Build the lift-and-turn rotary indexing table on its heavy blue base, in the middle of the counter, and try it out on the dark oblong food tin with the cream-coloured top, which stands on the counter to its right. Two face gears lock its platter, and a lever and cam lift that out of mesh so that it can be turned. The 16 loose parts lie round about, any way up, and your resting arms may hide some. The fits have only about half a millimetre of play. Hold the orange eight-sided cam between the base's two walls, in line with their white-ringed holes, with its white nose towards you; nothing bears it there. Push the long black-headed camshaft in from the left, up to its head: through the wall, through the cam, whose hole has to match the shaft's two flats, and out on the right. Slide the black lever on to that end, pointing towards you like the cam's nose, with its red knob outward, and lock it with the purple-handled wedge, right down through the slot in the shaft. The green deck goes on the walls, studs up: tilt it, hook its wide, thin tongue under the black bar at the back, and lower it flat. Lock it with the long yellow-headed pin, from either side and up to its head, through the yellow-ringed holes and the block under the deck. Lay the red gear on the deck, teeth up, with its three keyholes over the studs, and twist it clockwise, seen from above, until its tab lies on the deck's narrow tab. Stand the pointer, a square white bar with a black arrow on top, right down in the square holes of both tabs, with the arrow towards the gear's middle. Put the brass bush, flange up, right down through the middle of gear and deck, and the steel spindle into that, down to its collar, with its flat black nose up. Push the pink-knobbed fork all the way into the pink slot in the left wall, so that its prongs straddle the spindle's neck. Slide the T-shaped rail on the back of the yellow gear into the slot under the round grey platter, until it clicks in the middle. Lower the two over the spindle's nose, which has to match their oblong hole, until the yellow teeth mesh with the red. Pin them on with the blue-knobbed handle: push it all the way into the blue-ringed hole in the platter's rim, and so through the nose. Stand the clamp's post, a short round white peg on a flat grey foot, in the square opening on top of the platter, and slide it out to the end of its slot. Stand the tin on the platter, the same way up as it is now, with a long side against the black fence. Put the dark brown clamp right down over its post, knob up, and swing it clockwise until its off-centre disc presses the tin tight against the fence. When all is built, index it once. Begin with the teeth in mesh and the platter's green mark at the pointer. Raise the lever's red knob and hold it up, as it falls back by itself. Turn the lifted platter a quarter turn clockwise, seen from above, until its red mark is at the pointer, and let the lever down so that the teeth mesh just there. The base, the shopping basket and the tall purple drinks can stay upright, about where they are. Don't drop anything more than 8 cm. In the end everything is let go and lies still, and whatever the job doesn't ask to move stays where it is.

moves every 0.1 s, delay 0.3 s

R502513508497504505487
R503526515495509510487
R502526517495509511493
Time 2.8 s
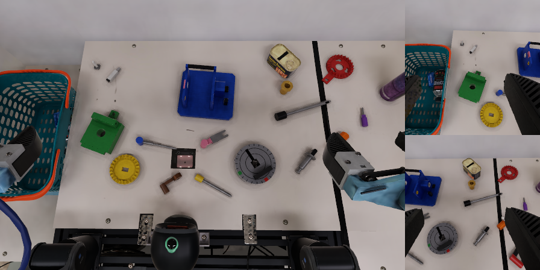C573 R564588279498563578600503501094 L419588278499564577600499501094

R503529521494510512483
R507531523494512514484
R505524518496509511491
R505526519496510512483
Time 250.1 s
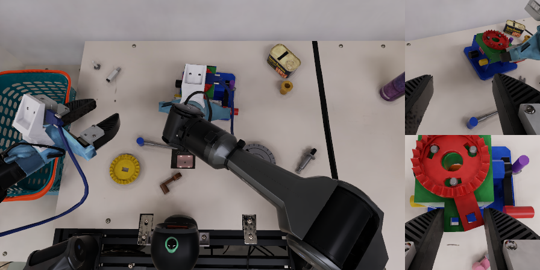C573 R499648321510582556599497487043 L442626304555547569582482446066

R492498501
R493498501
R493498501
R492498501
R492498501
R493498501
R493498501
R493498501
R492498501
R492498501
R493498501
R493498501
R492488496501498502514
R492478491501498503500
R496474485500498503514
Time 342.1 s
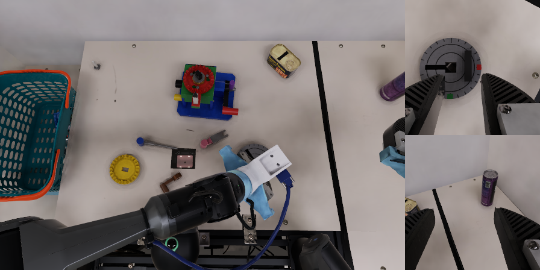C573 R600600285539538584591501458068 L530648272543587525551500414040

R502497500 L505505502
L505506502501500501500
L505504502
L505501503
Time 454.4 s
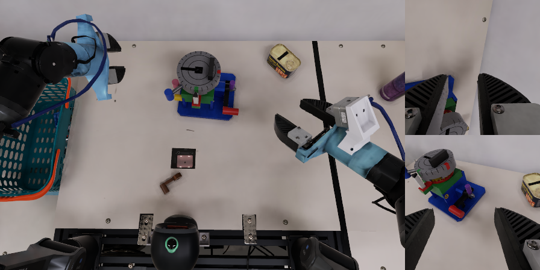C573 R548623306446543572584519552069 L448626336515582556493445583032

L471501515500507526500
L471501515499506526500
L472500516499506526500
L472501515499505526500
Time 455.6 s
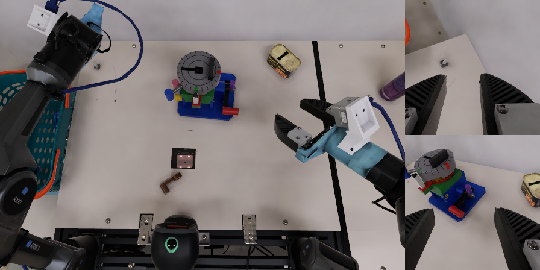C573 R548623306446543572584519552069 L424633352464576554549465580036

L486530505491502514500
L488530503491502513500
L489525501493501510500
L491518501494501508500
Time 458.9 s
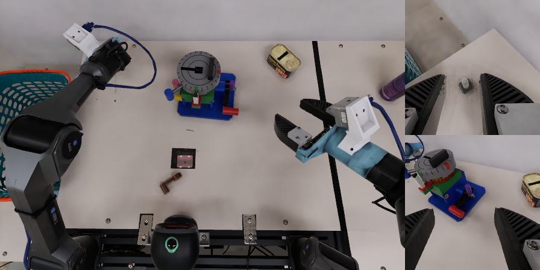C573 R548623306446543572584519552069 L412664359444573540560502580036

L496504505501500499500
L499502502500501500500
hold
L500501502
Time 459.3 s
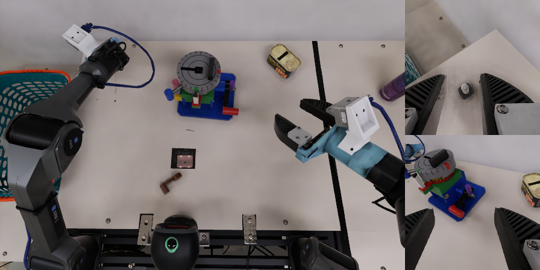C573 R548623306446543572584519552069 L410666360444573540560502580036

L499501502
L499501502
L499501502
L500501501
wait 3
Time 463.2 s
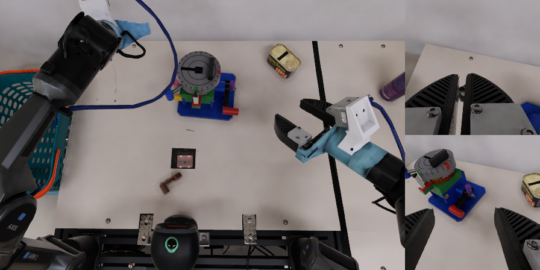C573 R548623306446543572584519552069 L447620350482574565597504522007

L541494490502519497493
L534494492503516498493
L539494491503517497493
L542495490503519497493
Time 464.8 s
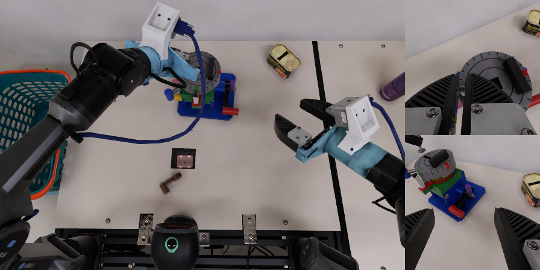C573 R548623306446543572584519552069 L485625338530574560588502453007

L519492501503505497493
L516494502503505497493
L516496502502504496493
L516497501502504496493
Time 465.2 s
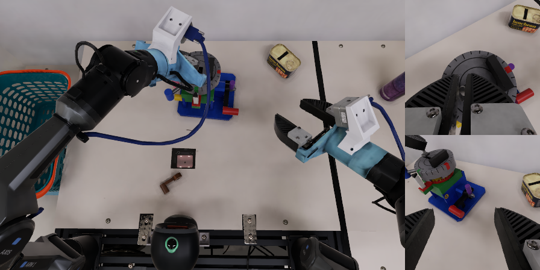C573 R548623306446543572584519552069 L490625337535574557584502445007

L514499501502503497493
L512498501502503497493
L510498501501502498493
L508497501
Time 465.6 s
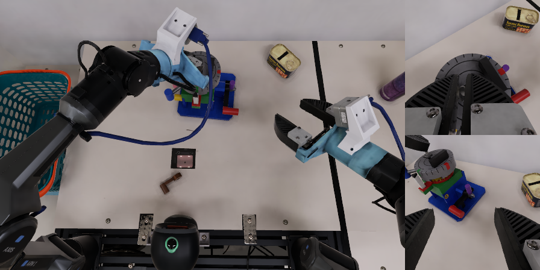C573 R548623306446543572584519552069 L492626337538573556581502442007

L507496501
L507496501
L507495501
L507495501
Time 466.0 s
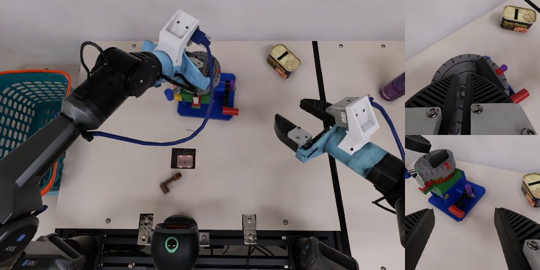C573 R548623306446543572584519552069 L493626337539573556580502441007

L505495502
L503495502
L501497502
L501498501
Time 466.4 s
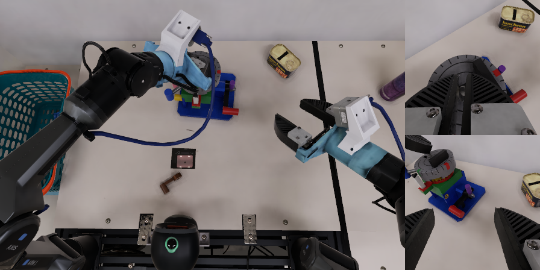C573 R548623306446543572584519552069 L494626336540573555580501440007

hold
hold
hold
L498499500502498499493
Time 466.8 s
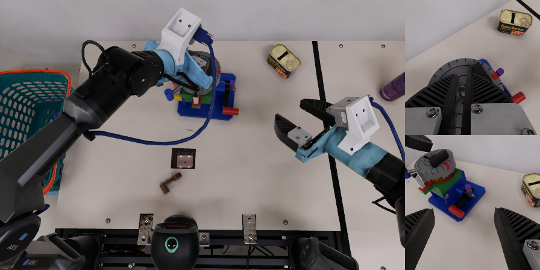C573 R548623306446543572584519552069 L495626337541572556580501440007

L497498500504497499493
L497501500503497499493
L497504498
L498505498500500501493
L498504498
L498505498
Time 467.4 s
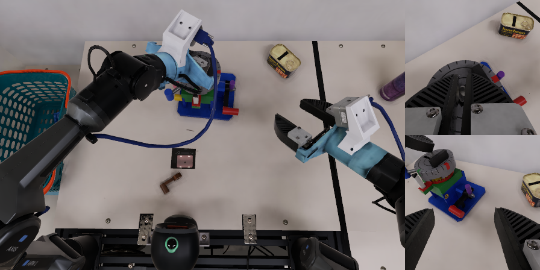C573 R548623306446543572584519552069 L496626337540570558582501442007

L498507498
L498507498
L498506497
L498506497
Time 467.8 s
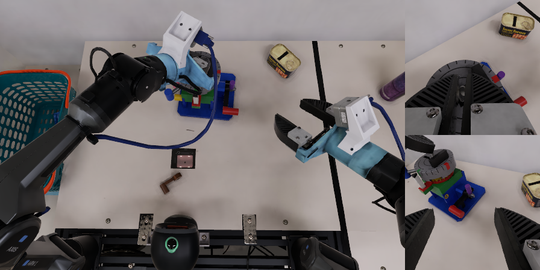C573 R548623306446543572584519552069 L496627337541570559582501442007

L497505497
L497505497
L497505498
L497503498
L497504498
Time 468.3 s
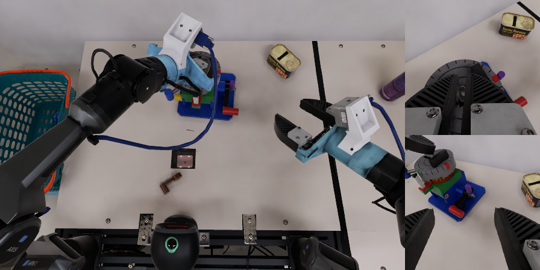C573 R548623306446543572584519552069 L496628337541570559582501442007

L498503498
L498503498
L498503498
L498503498
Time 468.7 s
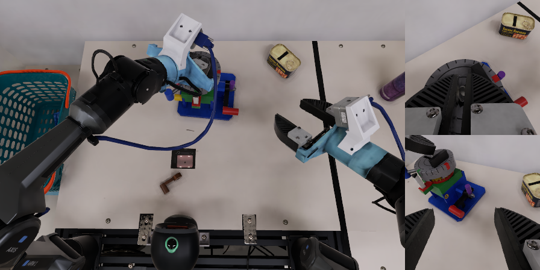C573 R548623306446543572584519552069 L496628337541570559582501442007

L498503498
L499503499
L499502499
hold
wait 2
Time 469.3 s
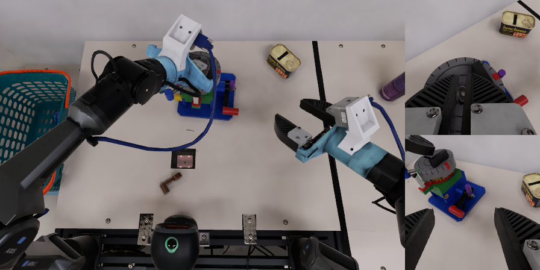C573 R548623306446543572584519552069 L495628337540570559581502442007

hold
L499499501499499501493
L497498501
L499499501
L501499501500500499493
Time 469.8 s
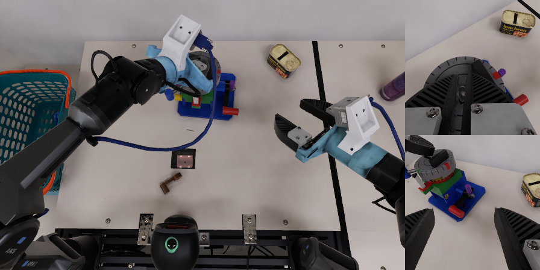C573 R548623306446543572584519552069 L495628337540571558581502442007

L501499501
hold
hold
hold
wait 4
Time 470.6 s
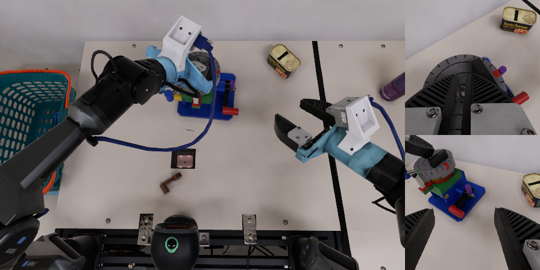C573 R548623306446543572584519552069 L495629336539572558581502442007

hold
hold
hold
hold
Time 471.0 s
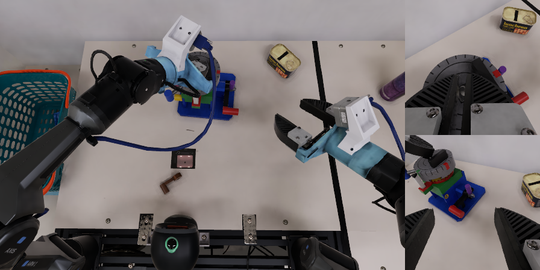C573 R548623306446543572584519552069 L495629336540572558581502442007

hold
L501502501
L501505501
L501507501
L501508501
L501508501
L501509501
L500500500
L500500500
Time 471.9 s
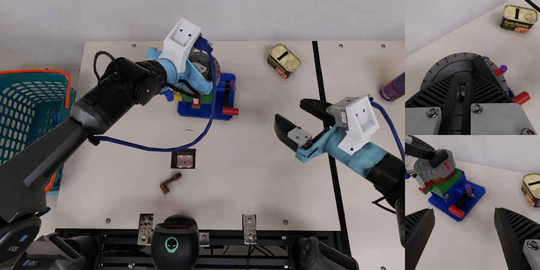C573 R548623306446543572584519552069 L495630336539572557582502442007

hold
hold
L497500500
L495499500501500500493
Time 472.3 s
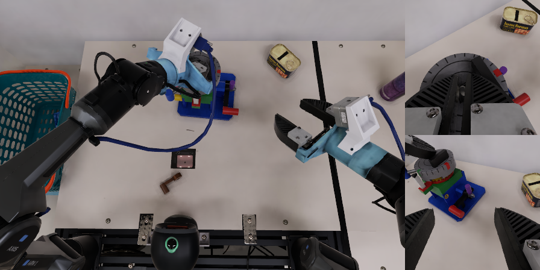C573 R548623306446543572584519552069 L495630337540571558582501442007

L494499500
L492499500
L490499501
L488499501
L490499500
L489499501
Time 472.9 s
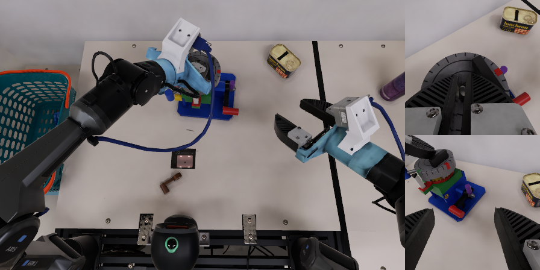C573 R548623306446543572584519552069 L494630337540571558581501442007

L489499501
L490499500
L490499501
L489499501
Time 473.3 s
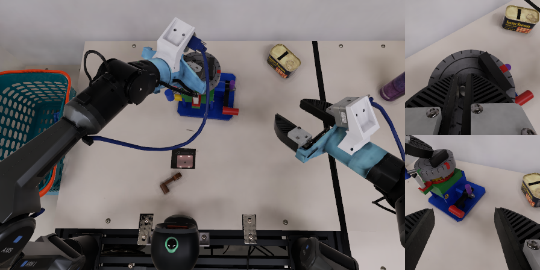C573 R548623306446543572584519552069 L492630337541571558581501442007

L490499501
L489499501
L489499501
L490499501
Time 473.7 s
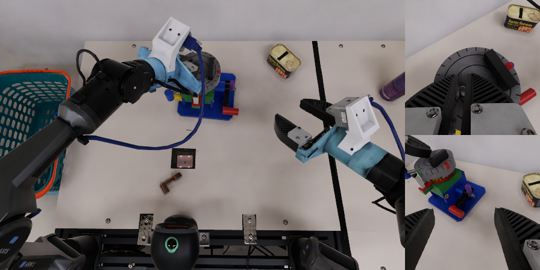C573 R548623306446543572584519552069 L490630337541571558581501442007

L489499501
L488499501
L489499501
L489499501
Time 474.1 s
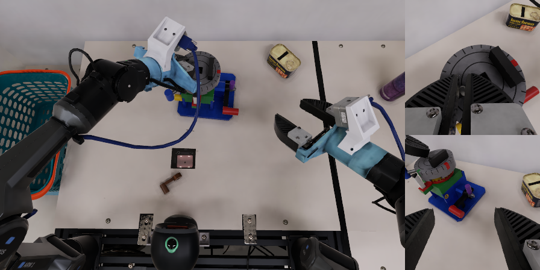C573 R548623306446543572584519552069 L488631337541571557581501442007

L489499501
L489499501
L488500500
L488501499500499501493
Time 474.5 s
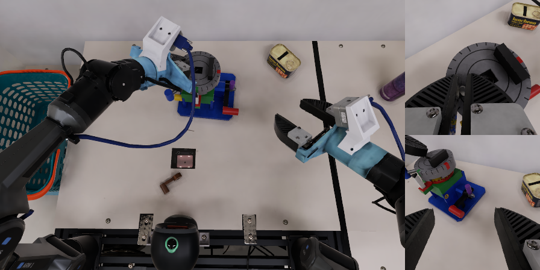C573 R548623306446543572584519552069 L486631338541571557581500441007

L487502498499499502493
L485502498
L483502499
L482502499
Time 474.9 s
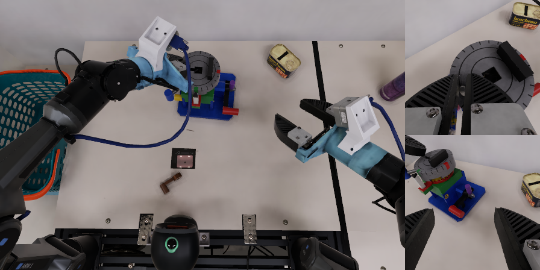C573 R548623306446543572584519552069 L484631338541571557581500441007

L500500500500500500493
hold
hold
L498500500
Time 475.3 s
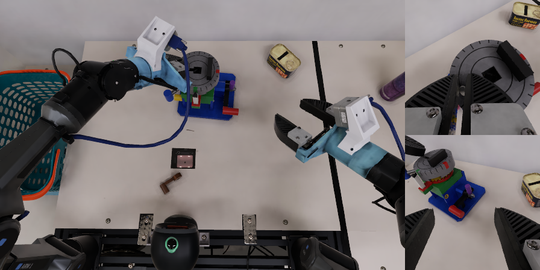C573 R548623306446543572584519552069 L484631337542571557581499441007

L498500500500500501514
L498500500500500501510
L498500500500500501507
hold
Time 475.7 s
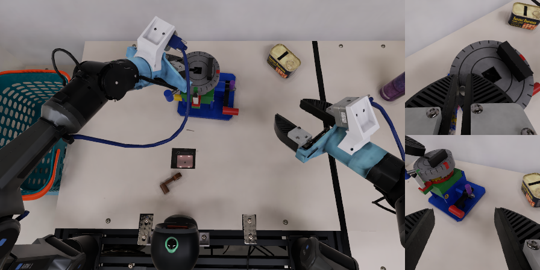C573 R548623306446543572584519552069 L484631337542571557581499441008

L500498501
L500498501
L500498501
hold
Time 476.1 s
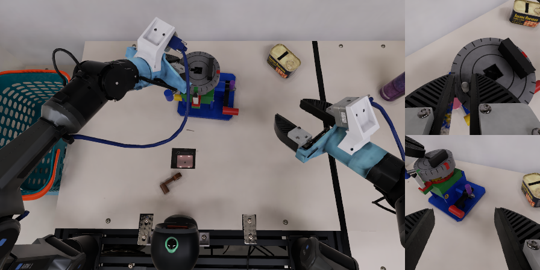C573 R548623306446543572584519552069 L483631337541571557581500441017

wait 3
R505507512498499499507 L495494494
R509514525496498497507 L490491487499501500500
R513519534495497495500 L485487481
R512516529497497495500 L488489482
R511517530497497495506 L483493479498503499532
R510518533498496496506 L476497475496504498532
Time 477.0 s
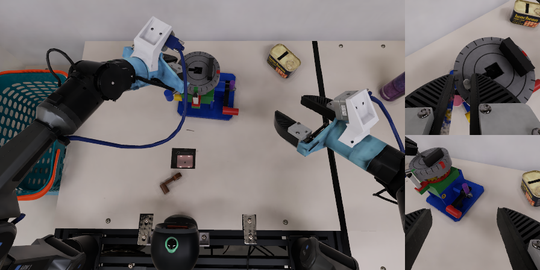C573 R550625310445545570583521552075 L481629336541572557581500442017

R510517532498496496500 L476498475496504498520
R511518533499497494500 L474499473497504496523
R512519535500497493500 L473500472498504494520
R512521536501496493500 L472501471498504493512
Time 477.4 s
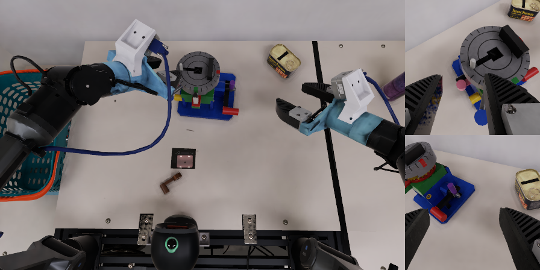C573 R553630319444549566582522553081 L476627331542572555580499440045

R513522537501496492500 L472501471499503491500
R513522537502496492500 L472500470501502490500
R512521537502497491500 L473499470502501490500
R513522537503497491500 L475498471505499489500
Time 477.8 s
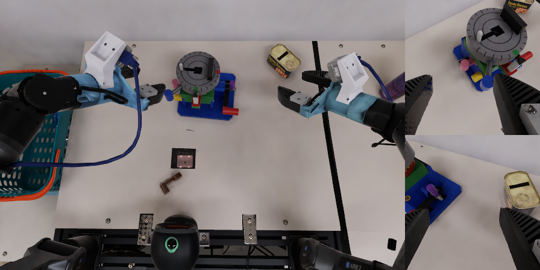C573 R557637332444553564581519555081 L464626323548571551578492438068

R513522537503497491500 L476498473507497489500
R512520535503497491500 L478498475508497489500
R508515525503497493500 L487498482506498492500
R506512521503498493500 L492497485506498493500
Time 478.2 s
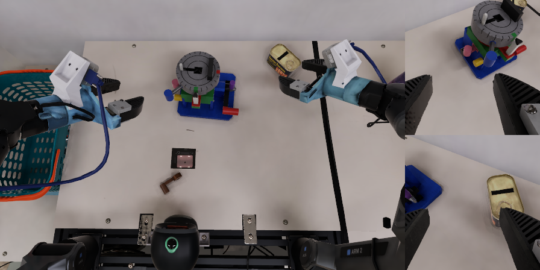C573 R561643344445555563580513558081 L453626314554564554578485440068

R506511518503498494500 L494497487506497495500
R506510518503498494500 L494498488505497495500
R505509516503498495500 L495498490505497495500
R504508514502498495500 L497499491504498496500
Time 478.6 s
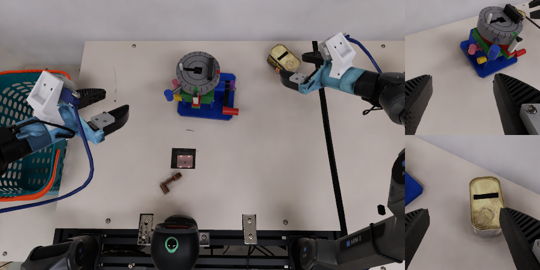C573 R563648352447557563580508560081 L447626309556556561580484443068

R503507512502498495500 L499499492504499496500
R503506510502499495500 L500499492503499497500
R503505509502499496500 L500498492503499497500
R503505510502499496500 L500498493503499496500
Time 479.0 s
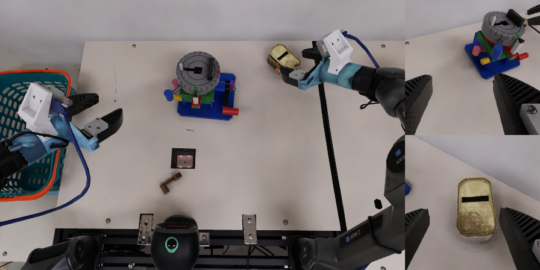C573 R565651356448557563579505561081 L444626307554552566582484445068

R502504509502499496500 L500499493502499496500
R501503507501499496500 L502499494502500497500
R501502504501499497500 L504499495
R501501503501499497500 L505499496
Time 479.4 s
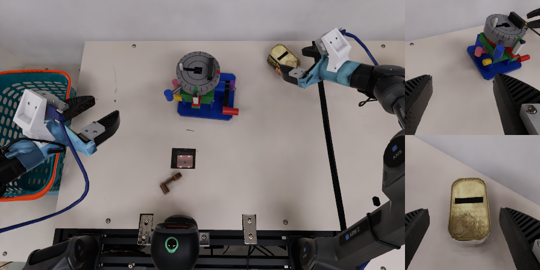C573 R566653359449558564579503561081 L442626306553549569583484447068

R500501502 L505499496
R500501502 L505499496
R500501502 L505499496
L504499497
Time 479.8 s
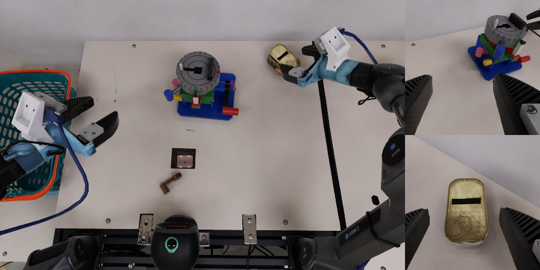C573 R566653360449558564579501561081 L441626305553548570584484448068

L502499499
L501500499
hold
hold
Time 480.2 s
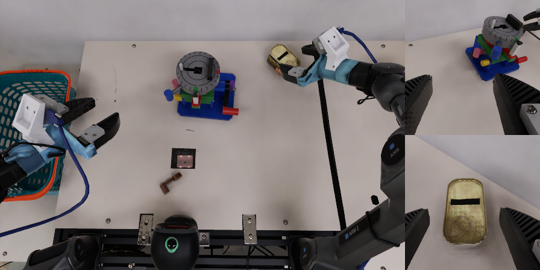C573 R566653360450559564579500562081 L442626305554546570583483447068

hold
hold
R495505507499501502500
R492508513499501503500
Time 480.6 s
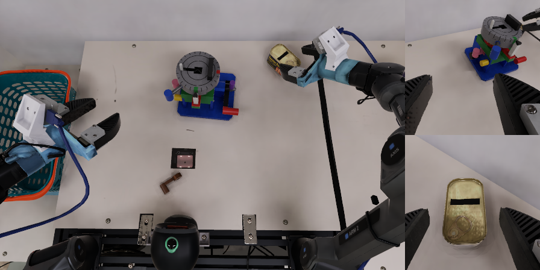C573 R566653360450559564579499562081 L442626304555546570583483447068

R489510515498502504500
R491507511498503504500
R493505510499503503500
R495504509500502502500
R496504508
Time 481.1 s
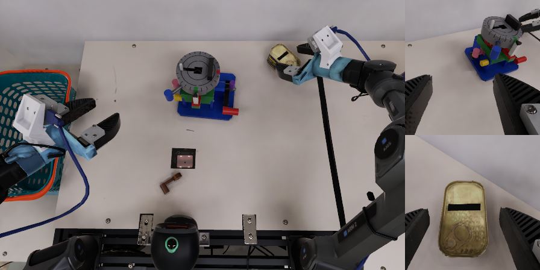C573 R564656363449559563578500563081 L442626304555546570583483447068

R496504507
R496503507
R495502507
R497502504500501500500
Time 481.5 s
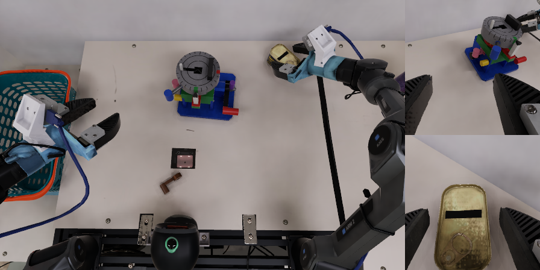C573 R561659366449559563579501562081 L442626304555546570583483447068

R499502501500499499500
hold
hold
hold
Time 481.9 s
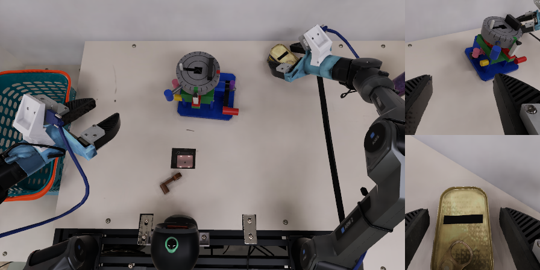C573 R560660367450559563579501562081 L442626304555546570583483447068

hold
R500499500500500501460
R499499500500500501460
R499499499500500501460
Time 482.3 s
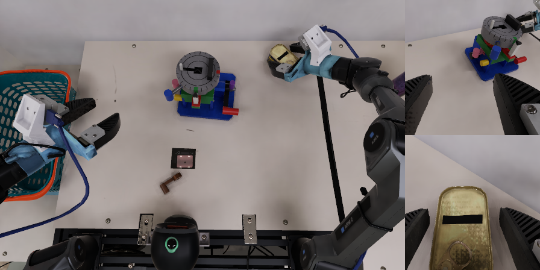C573 R560660367450559563578500562081 L442626304555546570583483447068

R499500499500500500460
R499500499500500500460
R499500499500500500460
hold
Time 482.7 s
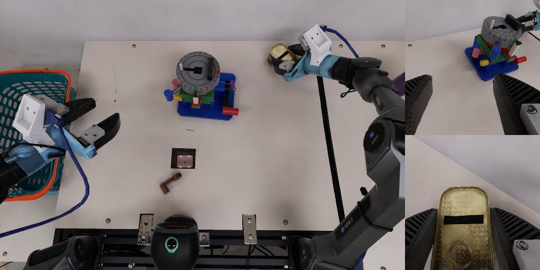C573 R560660367450559563578500562056 L442626304555546570583483447068

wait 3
R497478498500500501490
R494457496500501502490
R491440496501503501490
R487428498502505501490
